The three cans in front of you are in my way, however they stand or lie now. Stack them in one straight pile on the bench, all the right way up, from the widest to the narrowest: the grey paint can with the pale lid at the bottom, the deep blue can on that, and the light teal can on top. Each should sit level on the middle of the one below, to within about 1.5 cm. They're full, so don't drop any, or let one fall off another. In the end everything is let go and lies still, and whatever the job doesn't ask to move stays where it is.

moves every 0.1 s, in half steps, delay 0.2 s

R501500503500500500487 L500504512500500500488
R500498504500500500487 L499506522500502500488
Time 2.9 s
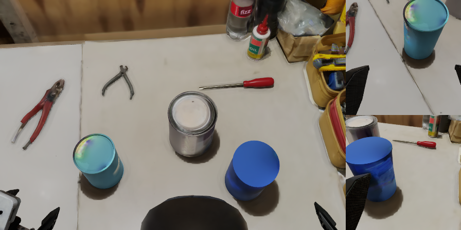C564 R570670295460526588591504541083e560675226 L434673295531558576592503460082e436669231

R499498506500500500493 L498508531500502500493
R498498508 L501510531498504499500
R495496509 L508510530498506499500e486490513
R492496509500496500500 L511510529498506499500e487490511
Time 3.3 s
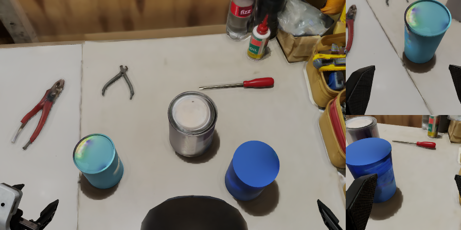C564 R570670296460526588592504540071e560676227 L434674299533557575591501459071e434670233

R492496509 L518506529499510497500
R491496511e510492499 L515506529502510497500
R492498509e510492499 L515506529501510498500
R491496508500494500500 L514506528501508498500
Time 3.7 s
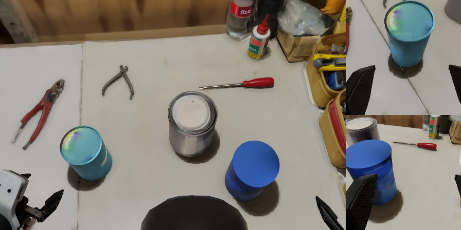C564 R570670298460526588591504541071e561676228 L436676304536557574590500456070e432669236

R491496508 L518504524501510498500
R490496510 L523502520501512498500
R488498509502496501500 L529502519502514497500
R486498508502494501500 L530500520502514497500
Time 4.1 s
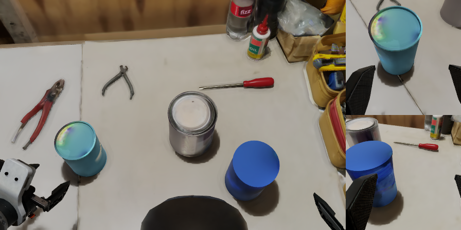C564 R569670299458526587591505542071e562675228 L439677309541556572587498451070e431669240

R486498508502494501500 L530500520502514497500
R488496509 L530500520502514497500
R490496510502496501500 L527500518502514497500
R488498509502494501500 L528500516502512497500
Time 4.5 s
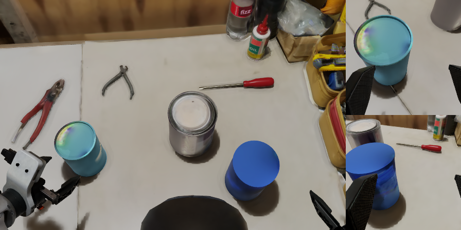C564 R567670300457526586590506543071e562675229 L444678312548555568583496445070e431670244

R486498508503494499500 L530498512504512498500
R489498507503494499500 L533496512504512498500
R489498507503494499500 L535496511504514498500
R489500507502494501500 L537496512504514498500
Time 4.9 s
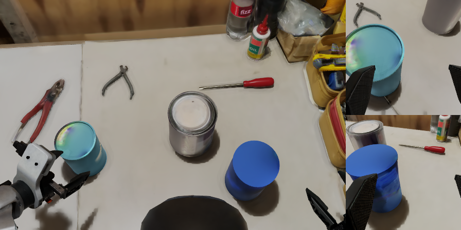C564 R566671302454525586589506545071e562676230 L449679315554553565579495439070e431670247

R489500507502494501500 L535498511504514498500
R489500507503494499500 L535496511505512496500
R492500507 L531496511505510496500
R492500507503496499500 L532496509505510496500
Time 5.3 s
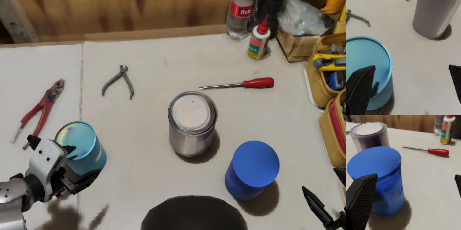C564 R564671303452523584587507548071e562676231 L455679317560552562574494433070e431671250

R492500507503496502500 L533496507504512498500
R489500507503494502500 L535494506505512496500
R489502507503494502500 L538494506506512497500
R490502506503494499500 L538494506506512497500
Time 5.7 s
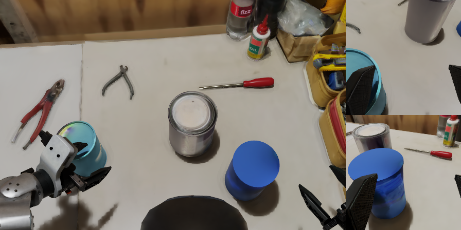C564 R563671304450522584586506550071e562677232 L460679318564549559570493429070e432672253

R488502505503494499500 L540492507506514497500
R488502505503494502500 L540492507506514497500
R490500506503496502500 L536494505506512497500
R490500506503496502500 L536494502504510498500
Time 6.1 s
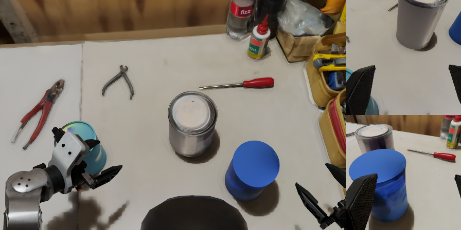C564 R561671305448521583585506552071e562677233 L466679320569547555565492425070e434673255

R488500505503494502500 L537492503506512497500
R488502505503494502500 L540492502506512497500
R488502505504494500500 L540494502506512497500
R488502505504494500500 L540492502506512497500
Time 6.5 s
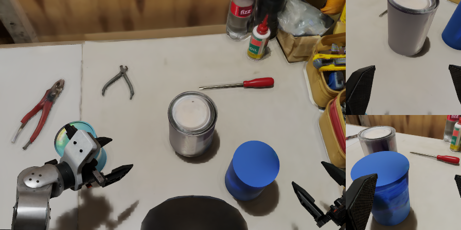C564 R560672306445519582584507554071e561678233 L472679320573545552561492421070e435675258

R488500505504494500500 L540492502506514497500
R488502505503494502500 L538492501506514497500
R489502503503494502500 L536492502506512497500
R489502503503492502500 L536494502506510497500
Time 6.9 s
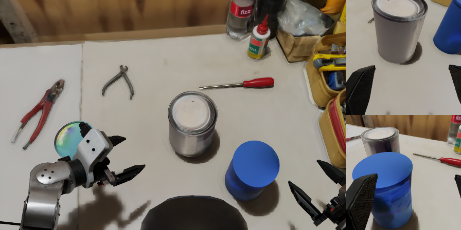C564 R558672307443517580582506557071e561679234 L478679320577542547555491417070e437676260

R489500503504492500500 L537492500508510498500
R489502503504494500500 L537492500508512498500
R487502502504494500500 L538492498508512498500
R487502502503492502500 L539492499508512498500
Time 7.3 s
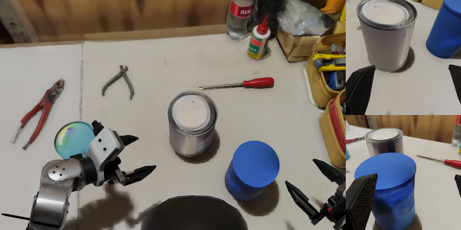C564 R557673307440515579580507559071e561679235 L483679320581540544551491414070e438677262

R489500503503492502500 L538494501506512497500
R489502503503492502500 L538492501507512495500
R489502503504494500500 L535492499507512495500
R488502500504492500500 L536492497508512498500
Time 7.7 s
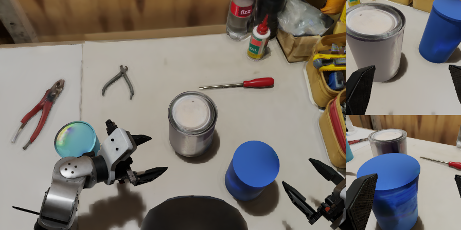C564 R555674307438513577578507562071e560680236 L491679320584537538544492411070e441678264

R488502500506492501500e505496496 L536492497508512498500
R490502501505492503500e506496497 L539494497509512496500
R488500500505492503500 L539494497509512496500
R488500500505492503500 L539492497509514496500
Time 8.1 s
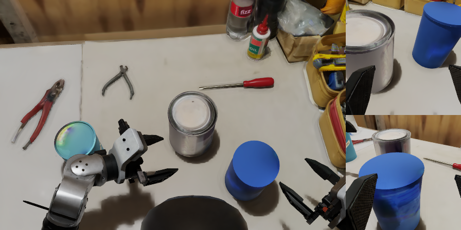C564 R554675307435512575576506565071e560680236 L496680320587535534538493408070e443679266

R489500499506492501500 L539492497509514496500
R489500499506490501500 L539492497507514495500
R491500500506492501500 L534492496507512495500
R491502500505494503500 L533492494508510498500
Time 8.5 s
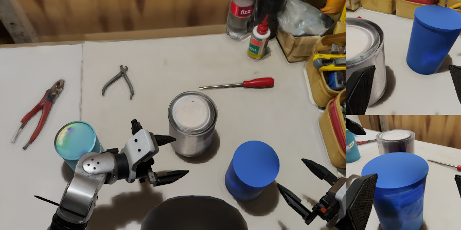C564 R553676307432509573573506568071e560680236 L502680319590532529532494406070e445680267

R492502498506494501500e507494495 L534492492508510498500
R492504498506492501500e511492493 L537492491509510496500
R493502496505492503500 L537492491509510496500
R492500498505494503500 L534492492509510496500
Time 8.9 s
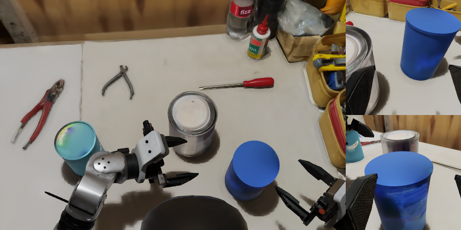C564 R552677307429507570571505571071e560680236 L508681318592530524527495404070e447681268

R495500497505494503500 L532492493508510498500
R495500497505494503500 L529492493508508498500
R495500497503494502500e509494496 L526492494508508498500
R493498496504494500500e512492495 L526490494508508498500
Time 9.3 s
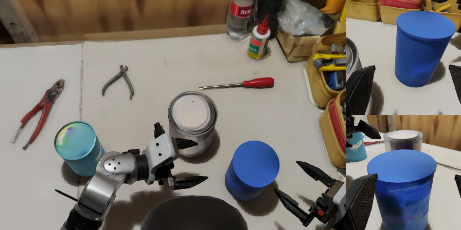C564 R552678306428505569569504572071e561679235 L512682317594528521523496403070e450681269

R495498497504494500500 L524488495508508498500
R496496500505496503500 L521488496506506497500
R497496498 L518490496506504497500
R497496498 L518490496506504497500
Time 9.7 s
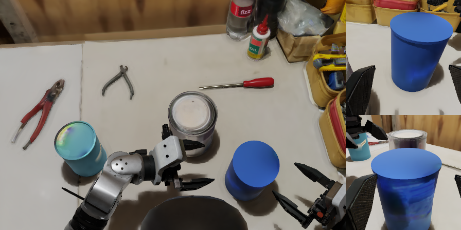C564 R551679306426504567567504574071e562678235 L516682316594528518520497402070e451682270

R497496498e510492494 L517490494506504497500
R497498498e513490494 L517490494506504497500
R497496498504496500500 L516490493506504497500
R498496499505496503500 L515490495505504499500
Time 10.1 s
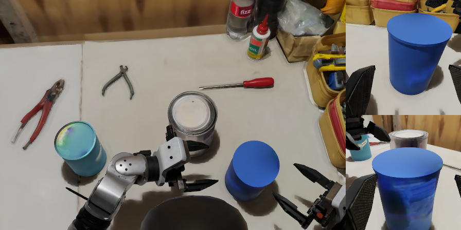C564 R551680305425504566566504575071e562678235 L518683315595527518519498402070e452682270

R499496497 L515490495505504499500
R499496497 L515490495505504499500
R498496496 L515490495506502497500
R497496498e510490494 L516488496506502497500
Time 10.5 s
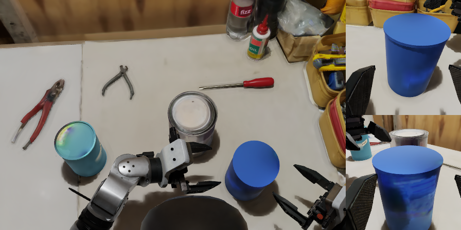C564 R551681305425503566566504575071e563677234 L519683315595527517518498402070e453683269

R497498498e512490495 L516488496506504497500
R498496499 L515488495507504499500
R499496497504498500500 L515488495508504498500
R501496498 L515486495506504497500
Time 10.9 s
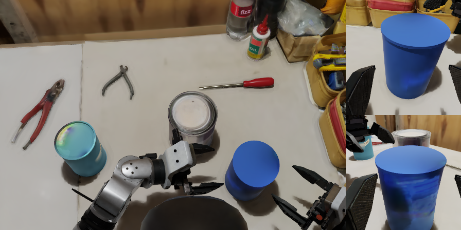C564 R550681304424503565565503576071e564676234 L520684314595527517519498402070e453683269

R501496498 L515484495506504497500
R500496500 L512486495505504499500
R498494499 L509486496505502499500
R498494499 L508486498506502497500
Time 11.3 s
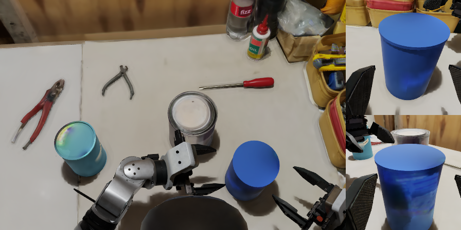C564 R551681304424502565566503575071e564676234 L521684314595527517518499402070e454683269

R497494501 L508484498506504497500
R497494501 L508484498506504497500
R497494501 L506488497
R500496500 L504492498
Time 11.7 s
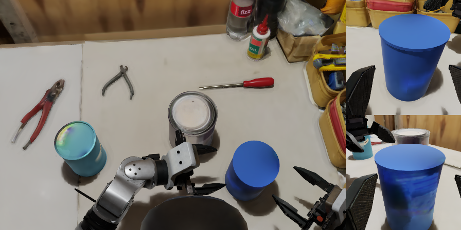C564 R551681304424502565565503576071e564676234 L522683314595527518518500402070e454683269

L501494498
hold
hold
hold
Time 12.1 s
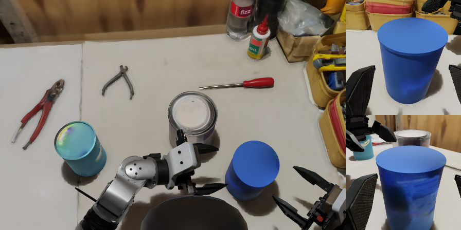C564 R551681304424502565565502576071e565676234 L522682314595526517517502402070e454683270

hold
R499512502 L502512501
R498524503 L506524501
R493534505 L508534502
R491538504 L511538501
R488538505 L511538501
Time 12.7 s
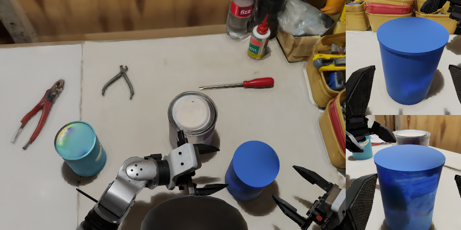C564 R551682305424501565565501576071e564677235 L523684314595525517517502401070e454683269

R488538505 L511538501
R491530504e503500506 L507530499
R487528506e505498507 L512528500
R484524507 L515526502
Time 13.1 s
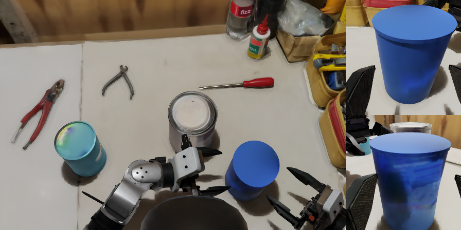C564 R549688306424501565565501576071e562679237 L525689314595525517517503401070e456684268

R482524511 L517526503
R483524509 L515524502
R486522508 L512520500
R486516508 L513516501
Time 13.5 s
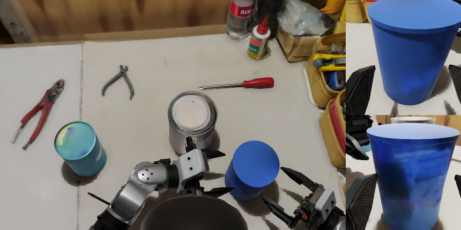C564 R547691307423501564564501577071e562679238 L527693315595526517517502402070e458685267

R483512509 L515510502
R482510508 L518508501
R482510508 L516508500
R485508505 L512508500
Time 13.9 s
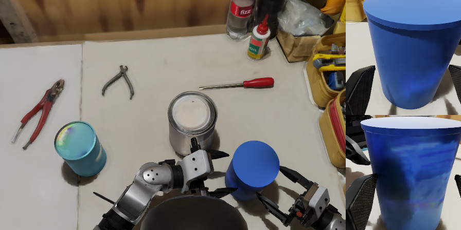C564 R545693309424502565565502576071e562680240 L530695315595526517517502402070e459685268

R486506501499496502500e505498503 L507504495498502499500
R485506498499494502500e506496501 L509502489
R481506496498494503500 L512500486497506498500
R483506497498494503500 L514498483497508498500
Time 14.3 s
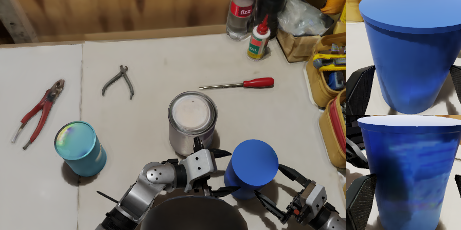C564 R545694310424502565565501576071e561680240 L531696316595526518518503402070e461685268

R483504497498494503500 L514498483498508496500
R481504496496492502500 L516496479498508496500
R480504495497492501500 L517496478496510495500
R478504494497492501500 L517496478496510495500
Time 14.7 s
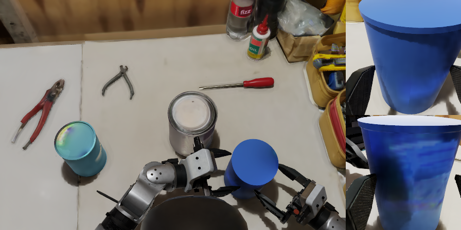C564 R545694310424501565565501576071e562680240 L531696316595526518518503402071e461685269

R476504493499492502494 L519494474496512495494
R476504493498490503494 L520492472496512495494
R474504492498488503494 L524492470497514494494
R472504493498488503504 L525490468497514494504
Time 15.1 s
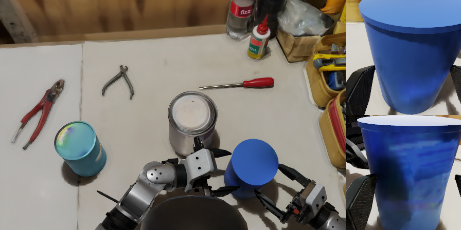C564 R545694310424501565565501576071e562680240 L531696316595526518518503402071e461685269

R470504492499488502500 L526490466495516493500
R468504491499486502500 L528488463495516493500
R468504491498486503500 L528488463495516493500
R468502491498486503500 L528488463495516493500
R468502491498486503500 L528488463496516491500
R468504491498486503500 L528488463496516491500
R468504491498486503500 L528488463495516493500
R468504491498486503500 L528488463495516493500
R468502491498486503500 L528488463495516493500
R468504491498486503500 L528488463496516491500
R468504491498486503500 L528488463496516491500
R468504491498486503500 L528488463496516491500
R468502491498486503500 L528488463495516493500
R473486494502486504500 L528470470499516490500
R477468496505488503500 L530450476502516488500
R479438497506486501500 L527420476503516486500
R479406500510486503500 L527392476503516486500
R475382507510484503500 L525370484503514486500
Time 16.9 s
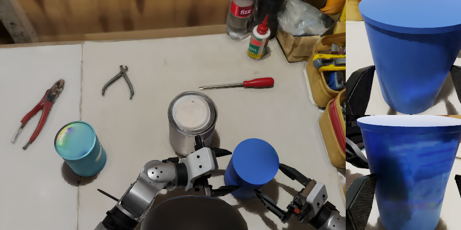C564 R545692310424503565565503576071e564679240 L531694316595527518518502402071e461685270

R475376511509484505500 L521366487501512489500
R467374518507482504500 L514366496501510489500
R461376524507480504500 L508370502501510489500
R448388535505480503500 L496382516501510489500
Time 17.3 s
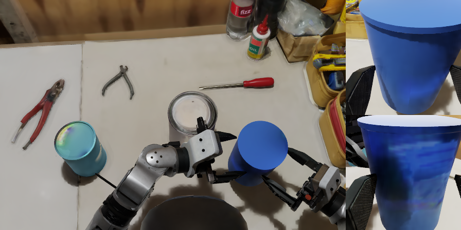C564 R546675314423502564564501577070e570674240 L531677320594527519519504402070e463680278

R441398543504480505500 L487394523500510491500
R443432532502480504500 L490426513499512493500
R451460518501482505500 L496456500498514492500
R457476508501484505500 L502474492498516492500
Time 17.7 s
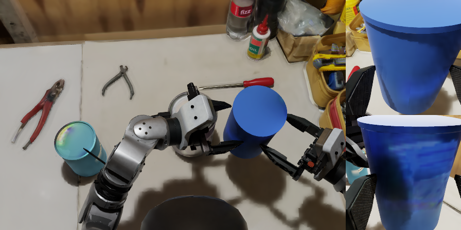C564 R541657323420501560560499580070e576668251 L526659328594525525524506403070e464672288

R457474508504484505500 L505468491502516492500
R457468508507484504500 L507462492504516493500
R457470508507484504500 L507464492504516493500
R459472504507484504500 L508466491504516493500
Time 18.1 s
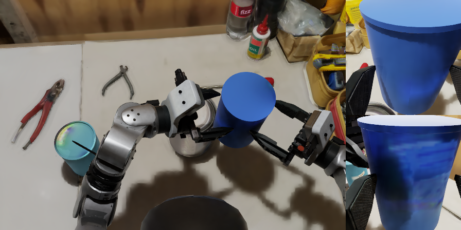C564 R537655328419502558558502581070e577667257 L522657332593526526526503404070e462669291

R455474502508484502500 L506470490505516491500
R452476503508484502500 L504472489505516491500
R450478504507482504500 L503472490505516491500
R450478504507482504500 L502474492504514493500
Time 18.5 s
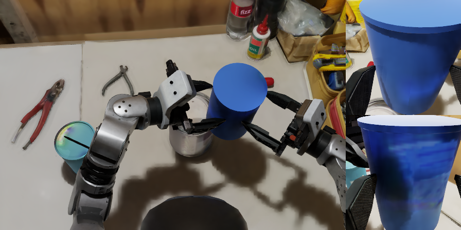C564 R533653332418502557557502582070e576667263 L518655336592526528528502404070e460666292

R448478503509482505500 L502472492506516494500
R448476503509482505500e477508537 L500472491507516492500
R446476502509482505500 L502474492507516492500
R446478497509482505500 L502474488505516491500
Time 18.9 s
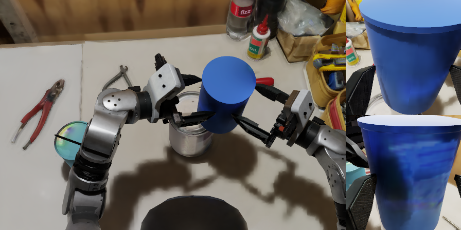C564 R529653335417502555555503583070e574666267 L514655339592527529530502405070e457665292

R448482494510482503500 L504478484504516493500
R448482491510482503500 L505478482507516492500
R449480492510482503500 L505478482507516492500
R452478491509484505500 L505480482507516492500
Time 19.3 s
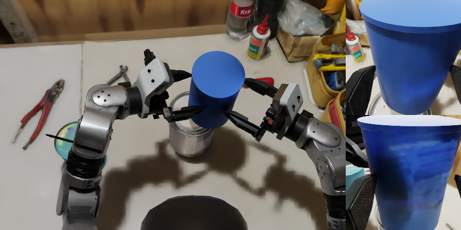C564 R524653338416502554554503584070e571668272 L509655342591526531532502405070e455664292

R453478489509484505500 L508478482506516494500
R456478489509484505500 L511478481506516494500
R456476489510484503500 L514478480507516492500
R459476488510484503500 L515478481507516492500
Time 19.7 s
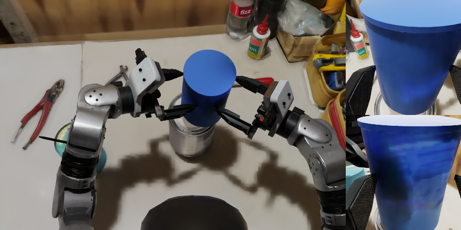C564 R520654339415502553553503585070e570668274 L505656343591527532533502406070e453664291

R459476488509484505500 L515478481507516492500
R461476487509484505500 L515478481506516494500
R463476488510484506500 L515476481506516494500
R464476486510484506500 L518476480507516492500
